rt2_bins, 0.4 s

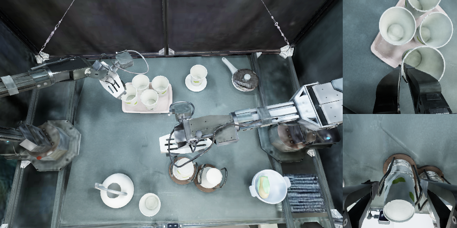R -66 -42 169, -2 1 -100, 7 -100 -1, 61. L 198 178 119, 15 -34 -93, -82 -56 7, 1. Camera -175 9 838, 34 -2 -94, -4 -100 1

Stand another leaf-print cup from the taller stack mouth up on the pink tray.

0 128 128 128 127 128 128 0 128 128 119 128 128 128 255
